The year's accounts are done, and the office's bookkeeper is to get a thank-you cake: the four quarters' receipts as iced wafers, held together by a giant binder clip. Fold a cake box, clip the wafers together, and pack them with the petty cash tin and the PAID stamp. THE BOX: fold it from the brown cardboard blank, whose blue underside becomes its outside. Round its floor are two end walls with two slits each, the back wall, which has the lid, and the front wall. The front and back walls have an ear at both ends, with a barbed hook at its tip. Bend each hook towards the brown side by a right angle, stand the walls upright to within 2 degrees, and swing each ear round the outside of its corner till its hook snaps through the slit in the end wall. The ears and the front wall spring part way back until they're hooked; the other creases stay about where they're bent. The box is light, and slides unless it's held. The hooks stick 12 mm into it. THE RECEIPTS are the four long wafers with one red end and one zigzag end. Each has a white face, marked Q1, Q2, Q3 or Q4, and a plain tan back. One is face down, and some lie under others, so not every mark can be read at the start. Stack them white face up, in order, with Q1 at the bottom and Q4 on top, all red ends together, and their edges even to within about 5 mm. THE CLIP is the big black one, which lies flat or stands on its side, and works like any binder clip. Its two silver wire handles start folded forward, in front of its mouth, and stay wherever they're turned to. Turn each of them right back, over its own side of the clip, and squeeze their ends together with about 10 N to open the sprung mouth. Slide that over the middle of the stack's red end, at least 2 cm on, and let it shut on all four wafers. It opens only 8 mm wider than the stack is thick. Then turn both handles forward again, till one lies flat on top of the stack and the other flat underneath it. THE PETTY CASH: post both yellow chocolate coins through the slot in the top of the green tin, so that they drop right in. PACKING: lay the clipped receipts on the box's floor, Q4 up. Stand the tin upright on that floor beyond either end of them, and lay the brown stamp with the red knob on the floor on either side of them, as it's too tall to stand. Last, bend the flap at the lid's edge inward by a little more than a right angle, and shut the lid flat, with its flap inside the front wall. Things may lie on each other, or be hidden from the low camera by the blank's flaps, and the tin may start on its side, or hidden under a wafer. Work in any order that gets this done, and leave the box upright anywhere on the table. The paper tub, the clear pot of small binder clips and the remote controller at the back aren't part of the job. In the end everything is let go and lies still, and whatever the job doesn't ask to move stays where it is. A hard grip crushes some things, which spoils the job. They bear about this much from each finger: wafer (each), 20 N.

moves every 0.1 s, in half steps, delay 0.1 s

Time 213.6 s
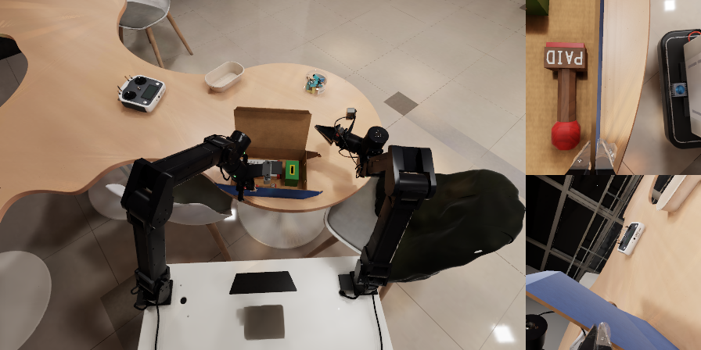C558 R545674409415498552518592534000 L494705365542591495493498400002

R500506502 L502502494
R500508502 L502502494
R500508502 L502502494
R500508502 L502502494
R500506502 L502502494
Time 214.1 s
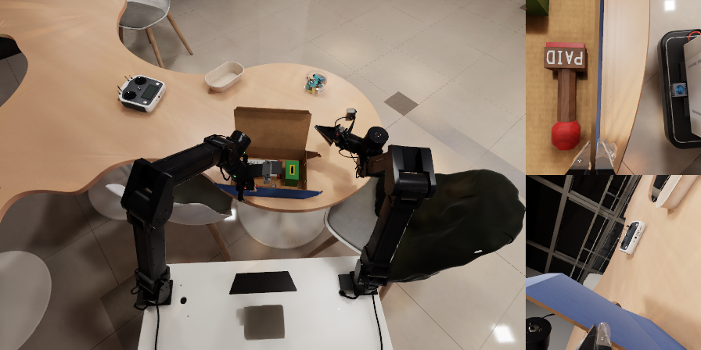C558 R545674409415498552518593533000 L494705365542591495493498400002

L502502494
L502502494
L502502494
L502502494
L502502494
R501506486488504493506 L502502494
R502514472475510484506 L502502494
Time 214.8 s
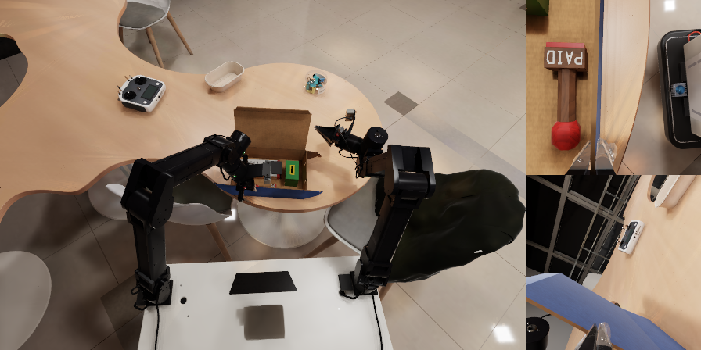C558 R545675408415501552519593530000 L494705365542591495493498400002

R503518464467512480507 L502502494
R504524466466514477506 L502502494
R503530464464514477506 L502502494
R503528462463514479505 L502502494
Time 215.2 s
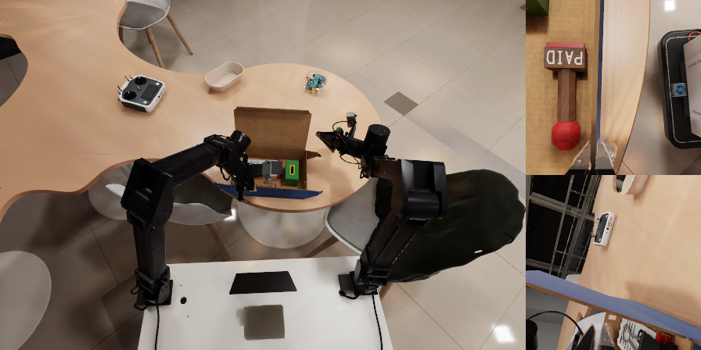C558 R546678402421523557533594509004 L494705365542591495493498400002

R505528460463514479505 L502502494
R505528458464514477500 L502502494
R505526458464514477500 L502502494
R505522460466514477500 L502502494
